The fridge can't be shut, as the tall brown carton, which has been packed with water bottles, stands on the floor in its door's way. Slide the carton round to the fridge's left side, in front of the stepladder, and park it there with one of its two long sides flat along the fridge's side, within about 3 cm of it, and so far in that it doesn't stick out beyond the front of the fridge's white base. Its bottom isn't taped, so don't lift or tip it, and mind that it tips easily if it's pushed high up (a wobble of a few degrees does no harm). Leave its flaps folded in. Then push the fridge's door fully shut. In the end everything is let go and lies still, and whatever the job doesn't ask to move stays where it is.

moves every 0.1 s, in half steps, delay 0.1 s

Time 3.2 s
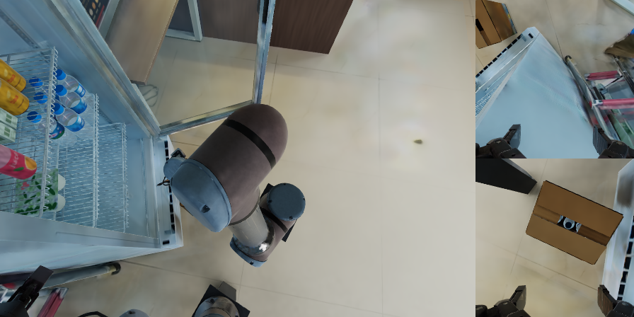C569 R456756337510595528403515482088 L390641236459588523450499413088

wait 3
R497502503498500500500
R492514510494502500500
R485532522489502499500
R477556539481504497500
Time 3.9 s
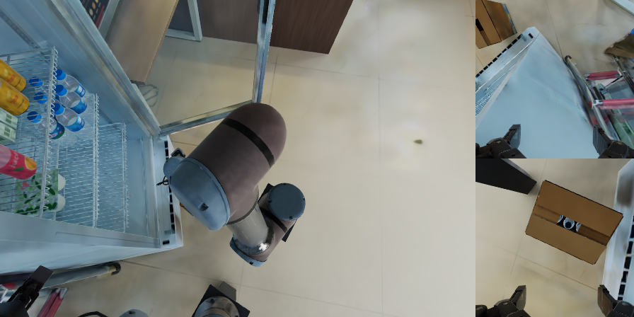C569 R456757338510596527403515482088 L390641236458588523450499413088

R469584555474504494500
R462612571466506494500
R462642584459506494500
R464672594453508495500
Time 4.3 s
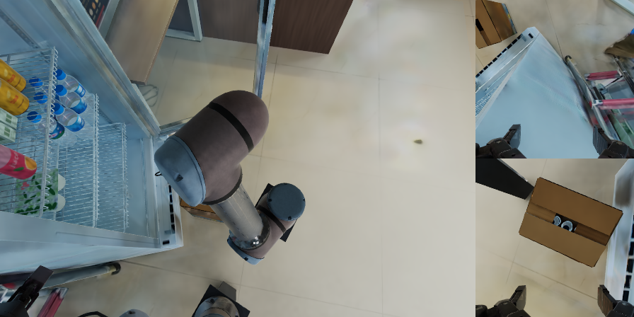C569 R452766344512598518403515482088 L390641236458588523450499413088

R472700600448510499500
R484728601445514502500
R498752598440516507500
R504700571454514506500
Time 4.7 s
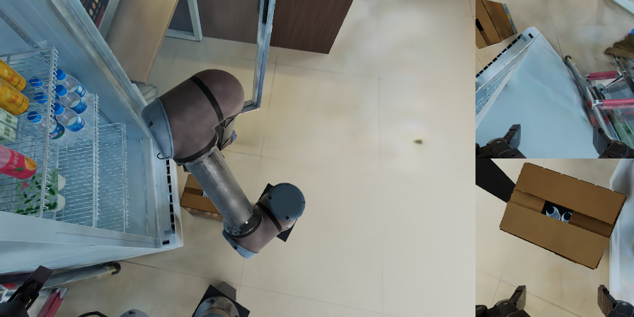C569 R448789356514599497402513483088 L390641236458588523450499413088

R516712562453516510500
R527726549452518512500
R537754540447520518500
R534704527458518515500
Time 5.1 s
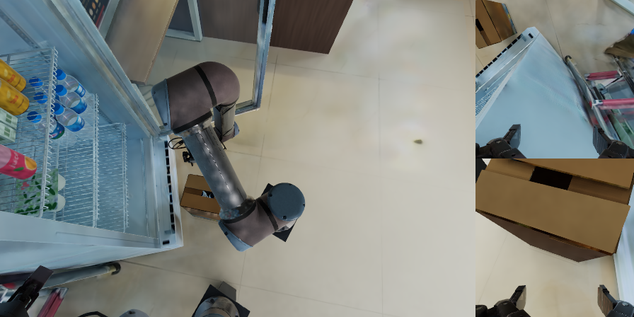C569 R449815365509596475401506488088 L390641236458588523450499413088

R540716512457520519500
R547720496458522523500
R551736481457526525500
R553742466456528530500
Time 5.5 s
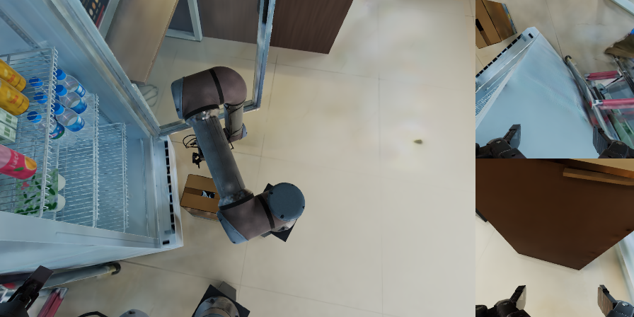C569 R454842368499591457400497496088 L390641236458588523450499413088

R551732450458528531500
R546714439462528530500
R539688434468526529500
R531656434475524525500
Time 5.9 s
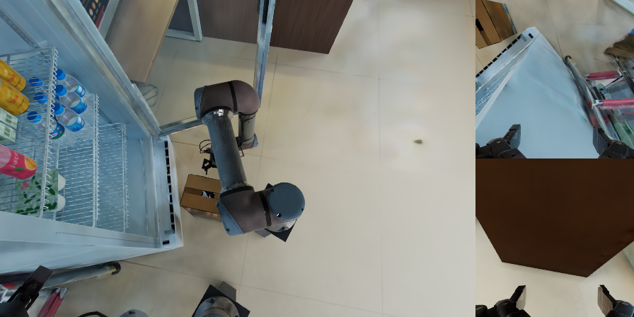C569 R460871363483581444401486509088 L390641236458588523450499413088

R522624441480520519500
R515588455485514514500
R509554469490510509500
R505530480495506505500
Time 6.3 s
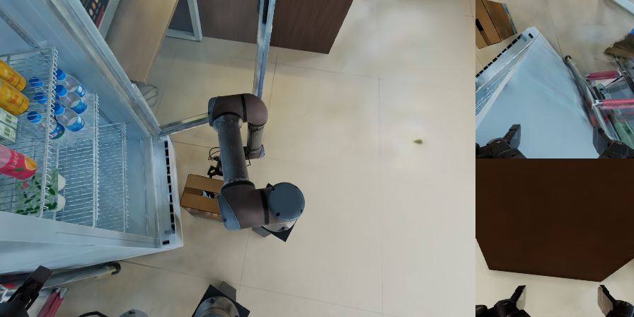C569 R463887356471573439404478519088 L390641236458588523450499413088

R503514489
R500506494
R500502498
R500502498
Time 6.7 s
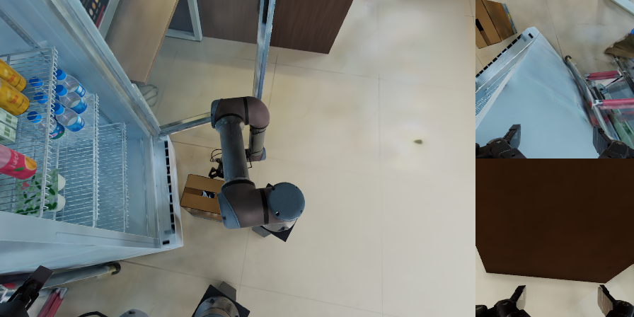C569 R464889355469572438405477522088 L390641236458588523450499413088

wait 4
R490500494
R480502486
R472504478498500500500
R466504472
R463506468
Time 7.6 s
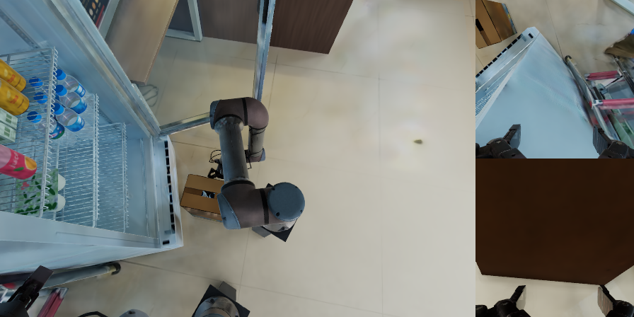C569 R462890353468572438405477522088 L390641236459588523450499413088

R463506468496500501500
R463506466
R463506466497498503500
R467504469
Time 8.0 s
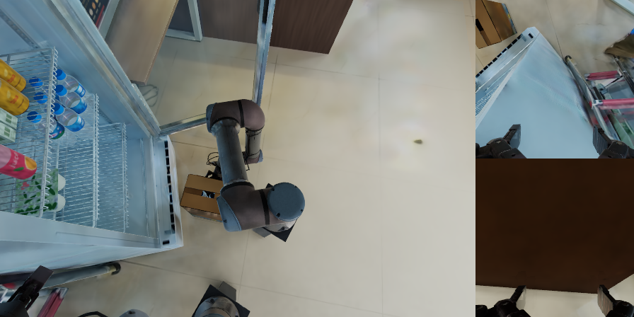C569 R458891349468571437405477522088 L390641236459588523450499413088

R472504472
R477504475
R480504476500496500500
R479504472500494500500
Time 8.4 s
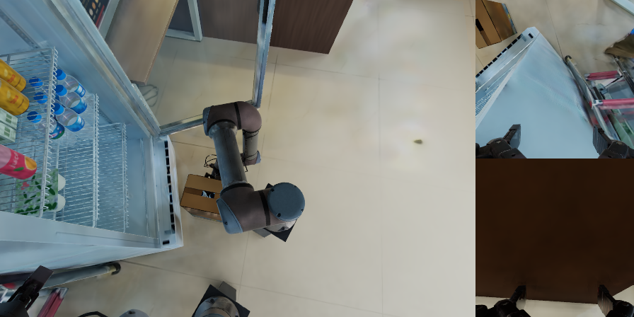C569 R454891346468570436405476522088 L390641236459588523450499413088

R478504469500492500500
R479504460500488500500
R482504453500484500500
R485504450500482502500
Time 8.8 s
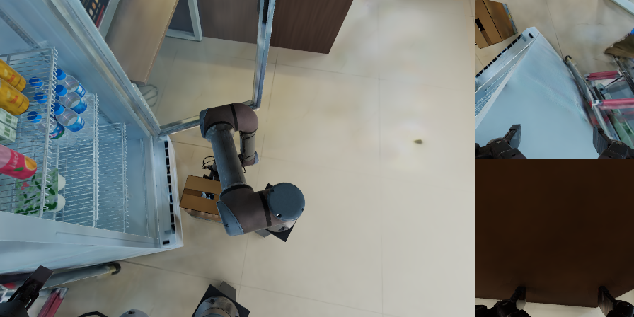C569 R452892343469570436405475518088 L390641236459588523450499413088

R487504448500482502500
R490504445500482502500
R492502444500482502500
R490502435500480502500
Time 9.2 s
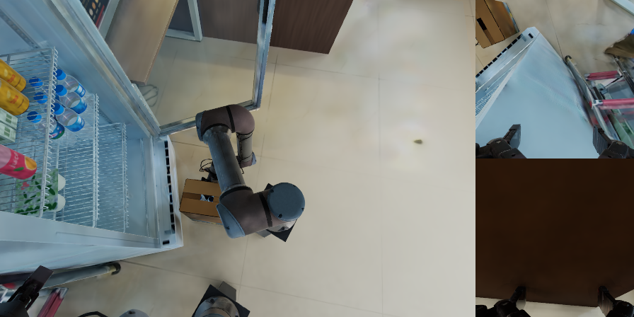C569 R450892340472571435404474513088 L390641236459588523450499413088

R491500432500482500500
R494500437500484500500
R495500441500484500500
R498500443500484500500
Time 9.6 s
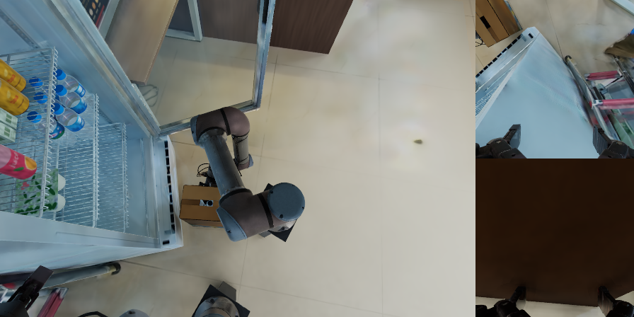C569 R449892333477571434404474505088 L390641236459588523450499413088

R500498442500484500500
R502498442500486500500
R502498442498486500500
R504500443498486500500
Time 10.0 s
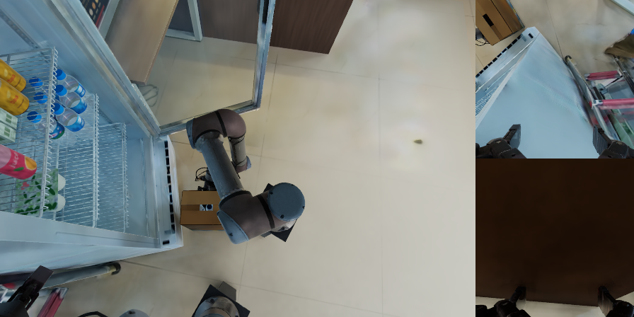C569 R448892327481571433404473499088 L390641236459588523450499413088

R504500443498488500500
R507500445498488500500
R509500444498488500500
R509498444498490500500
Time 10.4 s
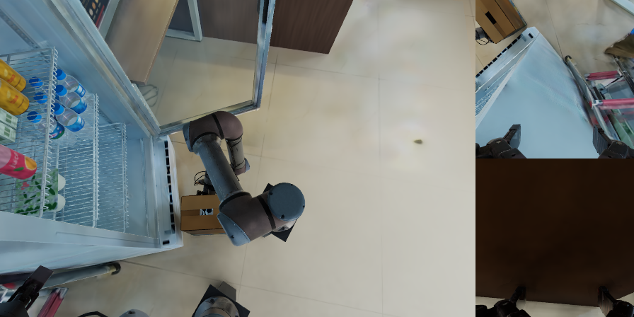C569 R448892321484571432404473494088 L390641236459588523450499413088

R510498444498490500500
R510498444498490500500
R510498444498490500500
R512498443498490500500
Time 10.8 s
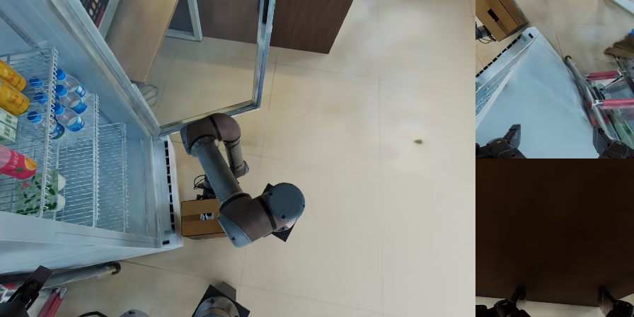C569 R449892315486571431404472491088 L390641236459588523450499413088

R513498445498492499500
R513498445498492499500
R513498445498492499500
R513500445498494499500
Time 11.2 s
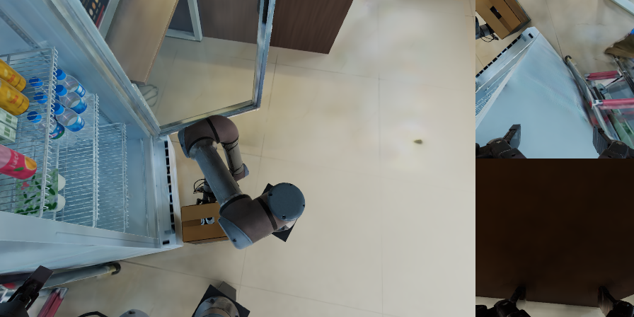C569 R450892310488571430405472487088 L390641236459588523450499413088

R512500443496494499500
R512500443496494499500
R513498445496494499500
R513498445496494499500
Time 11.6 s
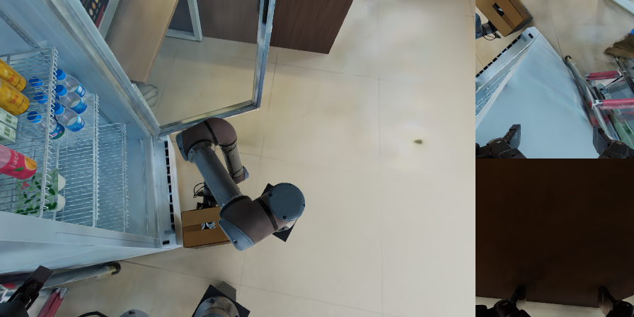C569 R451892304490570429405471485088 L390641236459588523450499413088

R515498445
R515498445
R515498445498496500500
R513498445
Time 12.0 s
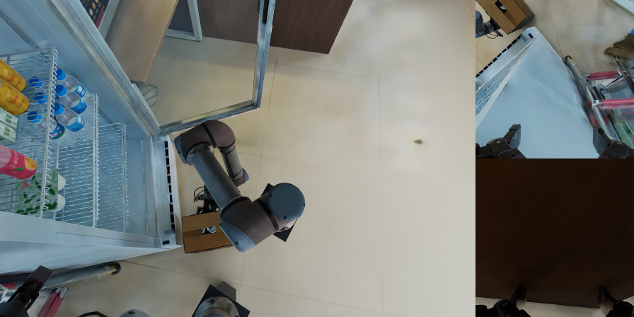C569 R452892298491569429406471483088 L390641236459588523450499413088

R513498445496496499500
R513498445
R513498445
R513498447496496499500
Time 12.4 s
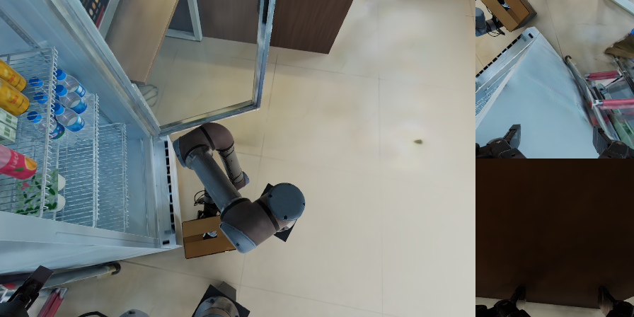C569 R453892292492569428406471482088 L390641236459588523450499413088

R515498445
R515498447
R515498447496496499500
R515496447
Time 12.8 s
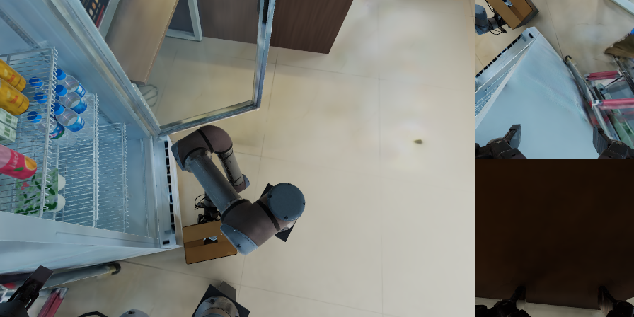C569 R454891287493568427406470482088 L390641236459588523450499413088

R515498447
R512496458
R512498460
R511498462
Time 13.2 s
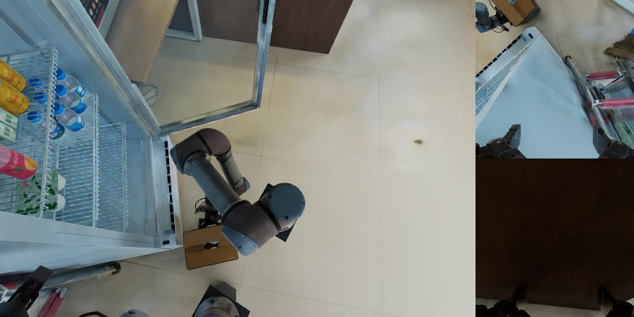C569 R456891282493567426407470481088 L390641236459588523450499413088

R512498464496498499500
R512498464
R512498466
R510498466
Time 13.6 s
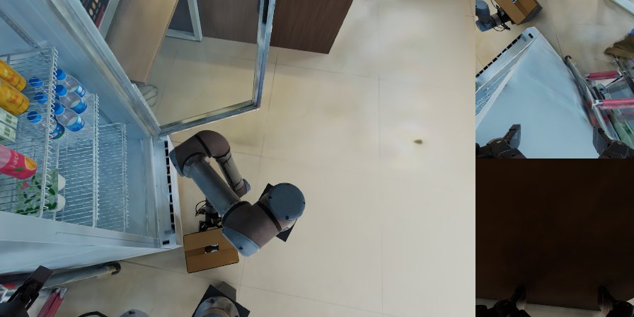C569 R456891278494567426407470481088 L390641236459588523450499413088

R511498468
R509498471
R510498473
R508498475
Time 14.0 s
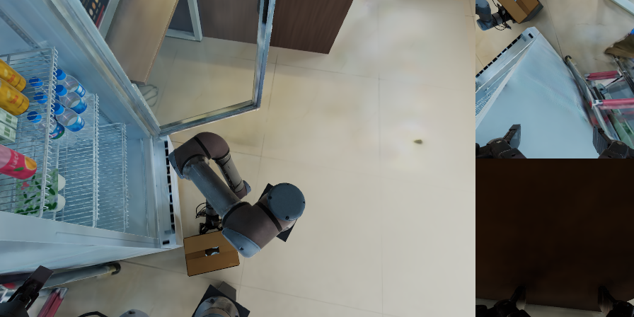C569 R457891275494566426407470481088 L390641236459588523450499413088

R509498477
R509498479
R508498482
R508498483
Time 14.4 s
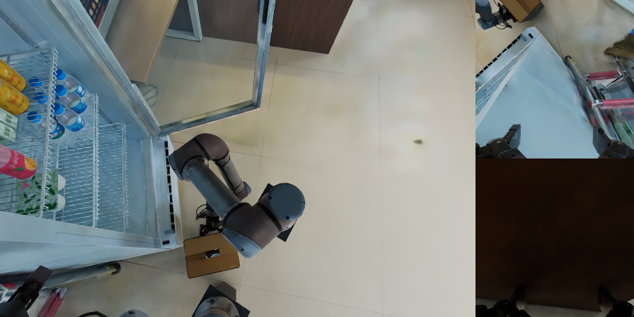C569 R457891273494566426407470480088 L390641236459588523450499413088

R508498483498498499500
R506498484
R506498484
R507498486
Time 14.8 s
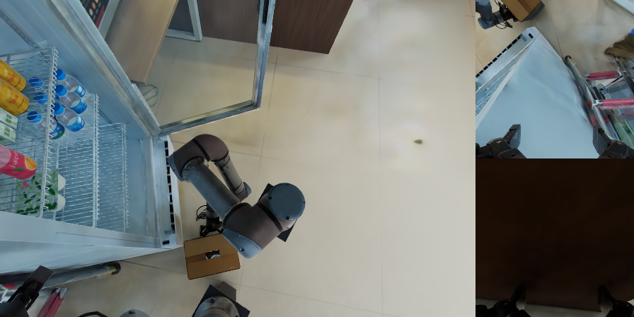C569 R458891272494566425407470480088 L390641236459588523450499413087

R507498486
R507498486
R507498486
R507498486
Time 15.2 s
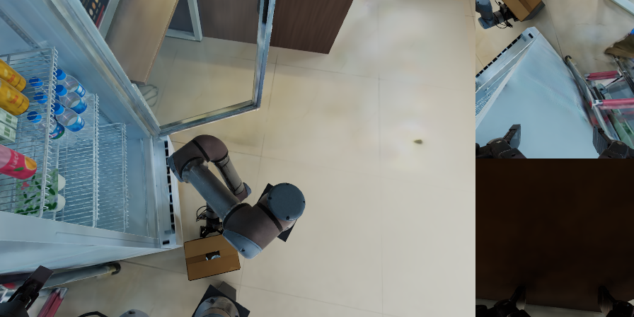C569 R458891271494566425407469480088 L390641236459588523450499413087

R507498486
R507498486
R507498486
R507498486
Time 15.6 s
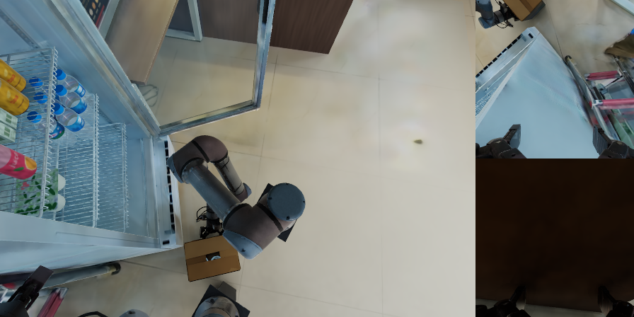C569 R458891270494566425407469480088 L390641236459588523450499413087

R505498488
R506498490
R504498493
R504498493
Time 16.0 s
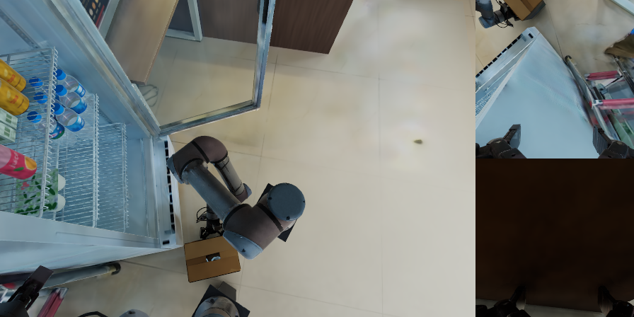C569 R458891269495566425407470480088 L390641236459588523450499413087

R500500500
hold
R500500502
R499500504
R500500506
R500498506
R499498504
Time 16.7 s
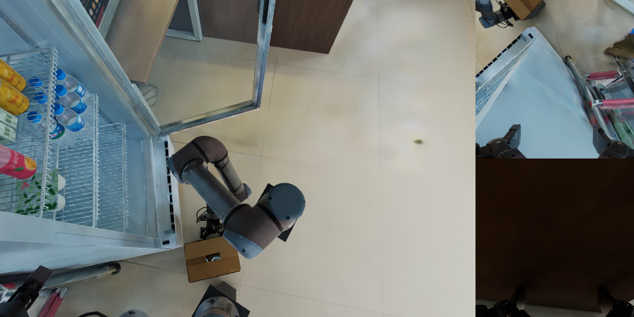C569 R459891269495566425407470480088 L390641236459588523450499413087

R497498505
R497498505
R497498505
R497498505
R497500505
R497500505
R497500503
hold
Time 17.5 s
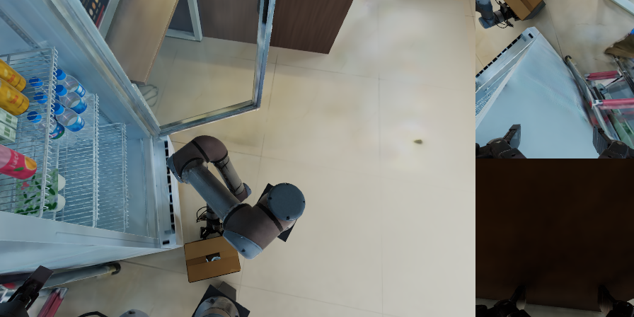C569 R458891270495566425407470480088 L390641236459588523450499413087

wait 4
R504494507500502500500
R507490519500504498500
R507488519
R516468547497510495500
R526450572493514489500
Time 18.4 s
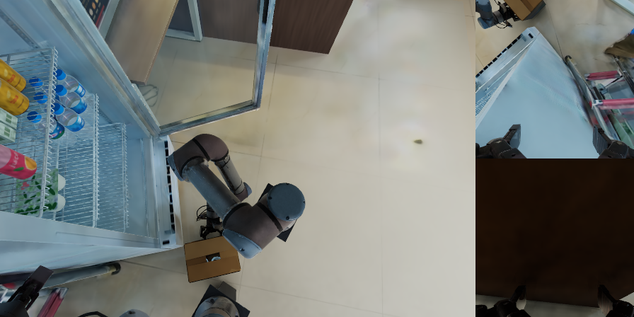C569 R459890271494566425406470481088 L390641236459588523450499413087

R538428602490520486500
R548412624487524483500
R555400637485526483500
R546420606488520486500
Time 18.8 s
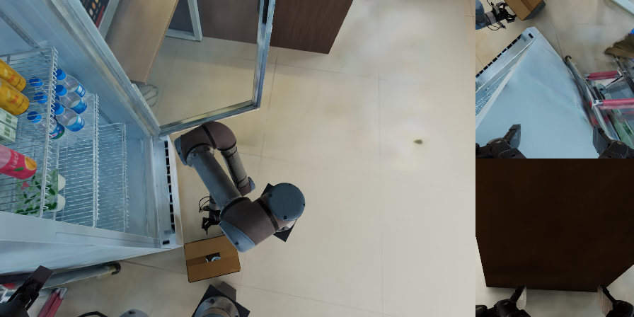C569 R462882283492563423404475489088 L390641236459588523450499413087

R548418609488520486500
R551414613488522486492
R557406626488524486492
R563398635486526485483
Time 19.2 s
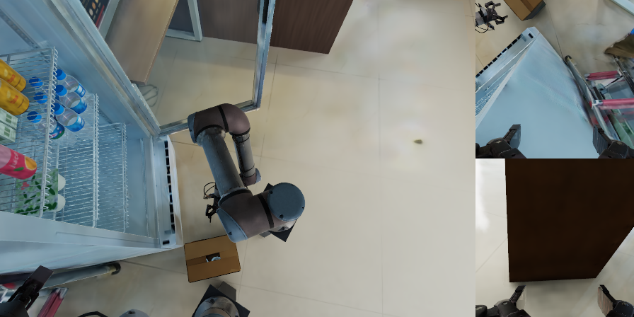C569 R468872297489560421402481499088 L390641236459588523450499413087

R551420605489520488483
R554418606489522488488
R559414609491522490482
R566406622491524488488
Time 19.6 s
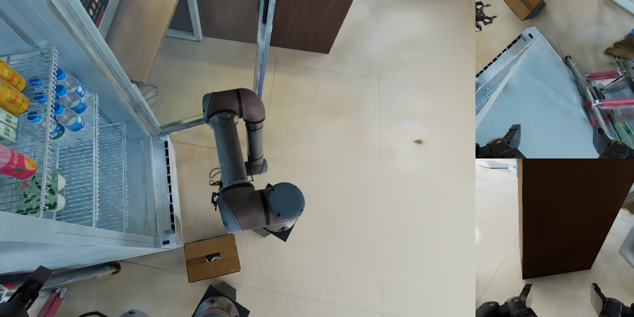C569 R474862311484557419401486510072 L390641236459588523450499413087

R573398632491526488482
R559420603491520490482
R562418604491522490489
R564416607491522490483
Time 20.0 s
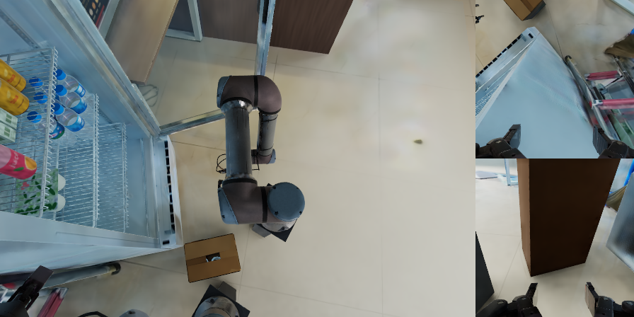C569 R482851326479555419402491520058 L390641236459588523450499413087

R571406618491526490489
R578400629491528488483
R561420602494522491483
R563418604494522491488
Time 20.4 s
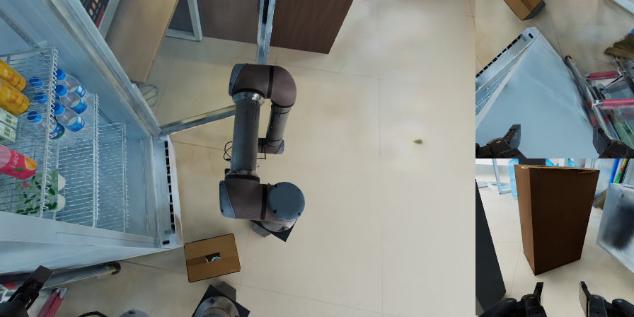C569 R490840340473553420405496530046 L390641236459588523450499413087

R566416607493522489482
R576408619493524489488
R582400628493528487482
R566422599494522491482
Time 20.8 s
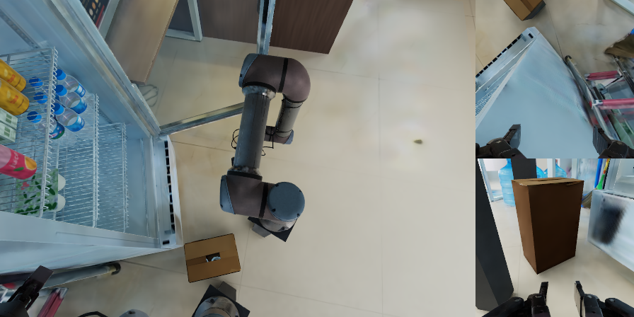C569 R497830353468552421408501539032 L390641236459588523450499413087

R567418603494522491488
R570416606494524491482
R577408617493526489488
R584400627495528487483
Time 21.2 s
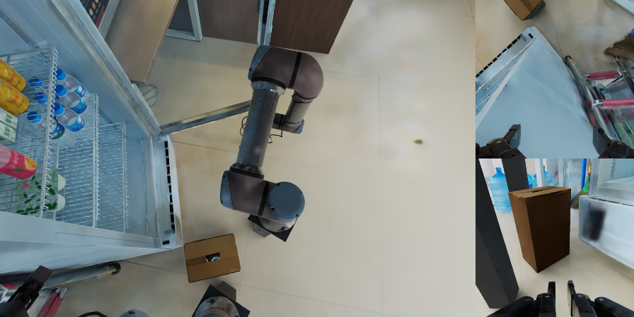C569 R506820366462552423412506548017 L390641236459588523450499413087

R566420599496522491483
R567418603496522491489
R568416606496524491492
R576408619495526489500
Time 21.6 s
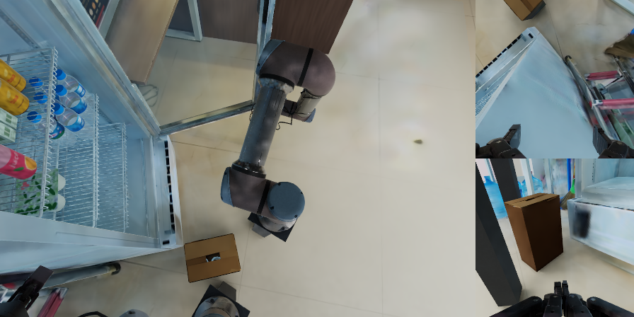C569 R514810380457552426418511556002 L390641236459588523450499413087

R580400628495530487500
R563420602496524491500
R563418604496524491500
R565416609495524489500
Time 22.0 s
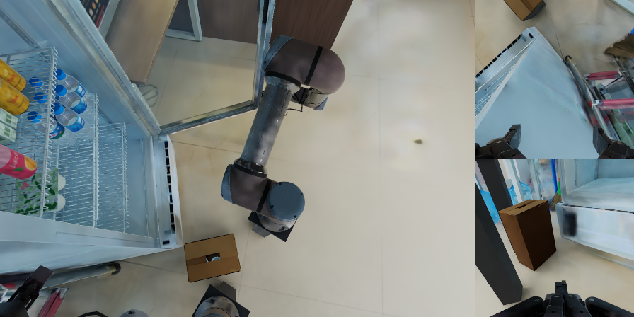C569 R523799394451552430425516564000 L390641236459588523450499413087

R570408622495528489500
R571400635495530487500
R556420606497524488500
R555418610497524488500
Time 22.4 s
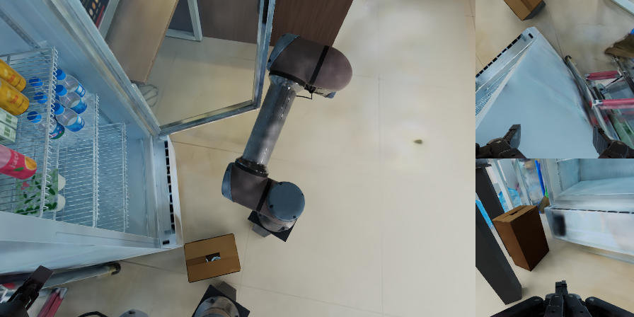C569 R531789408446553435433520572000 L390641236459588523450499413087

R550416615497524486500
R551408629495528487500
R545400645494530485500
R533420613495524489500
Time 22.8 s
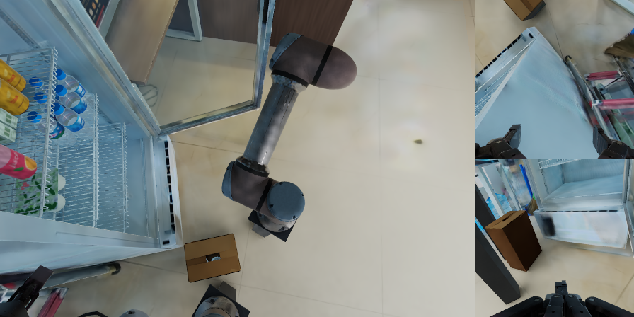C569 R537779422443556440442525578000 L390641236459588523450499413087

R528420617495524487500
R518422621495526487500
R511416633492528485500
R498408647492532484500
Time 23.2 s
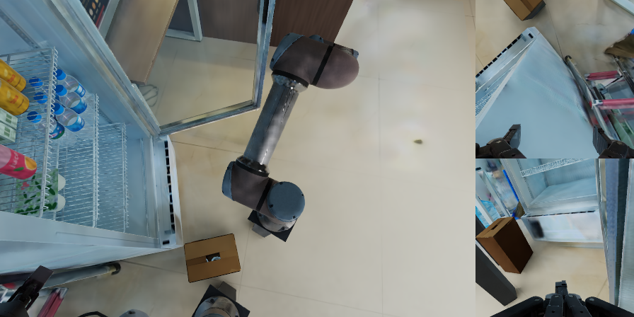C569 R541768438440558445453529583000 L390641236459588523450499413087

R487404652489532482500
R469402652489534480500
R454402650486534479500
R430402638484534479500
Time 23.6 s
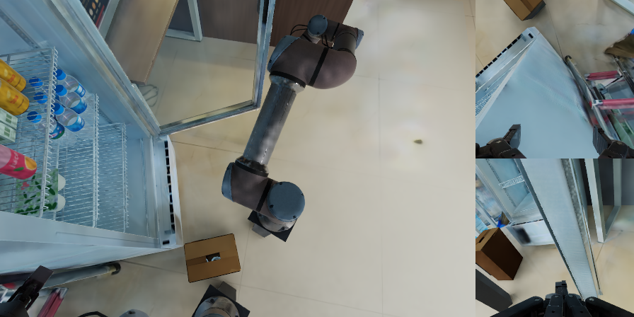C569 R540756457437561452467535588000 L390641236459588523450499413087

R410402626480534478500
R386402595474530480500
R366402567470526481500
R353402529465522482500
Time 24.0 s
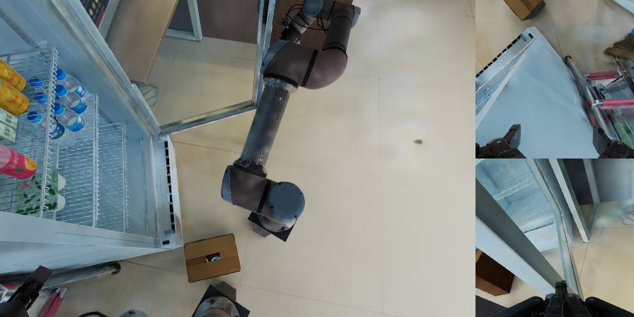C569 R530743472437564456483544588000 L390641236459588523450499413087

R347404498461516485500
R347402467457512486500
R350402445456508489500
R386426450467504492500
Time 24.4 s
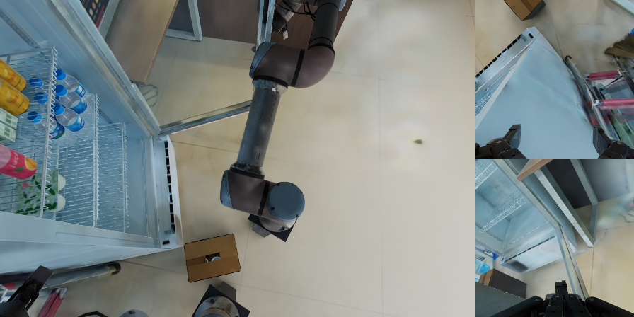C569 R512731474437561451493558581000 L390641236459588523450499413087

R390416441467500492500
R393414434465498492500
R389410427461498493500
R386406424459496494500
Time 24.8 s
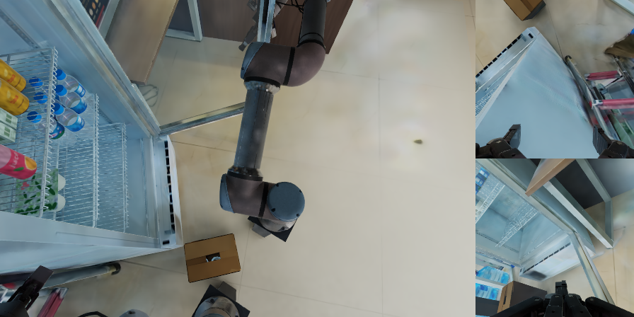C569 R497721467439555443496570571000 L390641236459588523450499413087

R405420435466496494500
R425436447472496495500
R450458465481498497500
R470478479487498497500
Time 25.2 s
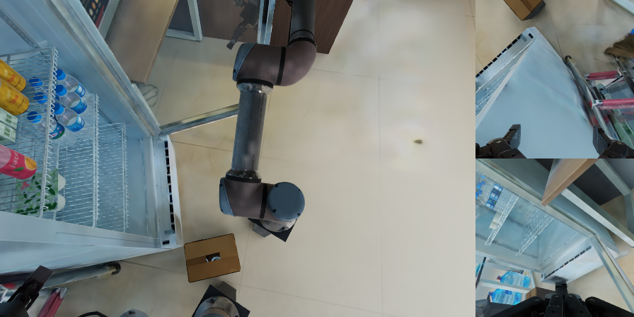C569 R485710459441547434496580560000 L390641236459588523450499413087

R484492487494500500500
R492502494
R497508497
R500506498
